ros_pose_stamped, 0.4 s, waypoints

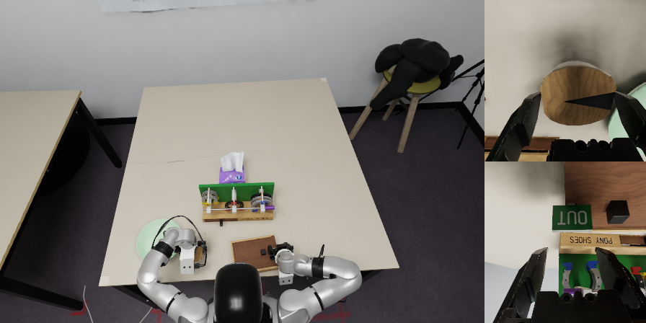R 247 -143 89, 63 6 -77, -9 100 1, 53. L 255 183 49, 1 0 -100, 2 100 0, 81. Camera -88 2 1150, 57 -3 -82, -7 -100 -1
right_pose: {position: {x: 0.2473, y: -0.1434, z: 0.0886}, orientation: {x: -0.040, y: 0.940, z: 0.018, w: 0.338}}
right_gripper: {position: 0.0533}
left_pose: {position: {x: 0.2551, y: 0.1834, z: 0.0488}, orientation: {x: 0.011, y: 1.000, z: 0.002, w: 0.007}}
left_gripper: {position: 0.0806}

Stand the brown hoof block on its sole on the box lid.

right_pose: {position: {x: 0.2474, y: -0.1436, z: 0.0888}, orientation: {x: -0.040, y: 0.939, z: 0.016, w: 0.341}}
right_gripper: {position: 0.0532}
left_pose: {position: {x: 0.2539, y: 0.1829, z: 0.0476}, orientation: {x: 0.013, y: 1.000, z: 0.003, w: 0.004}}
left_gripper: {position: 0.0399}
